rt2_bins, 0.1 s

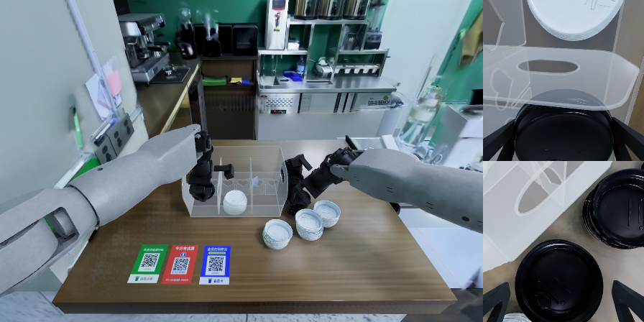R 747 -144 77, 34 37 -86, 71 -70 -2, 89. L 759 186 86, 13 1 -99, -99 -2 -13, 80. Base. Camera 155 60 635, 81 0 -58, 0 -100 0

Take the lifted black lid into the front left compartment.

0 128 129 127 128 128 128 0 128 128 126 128 128 128 43 128 128 128
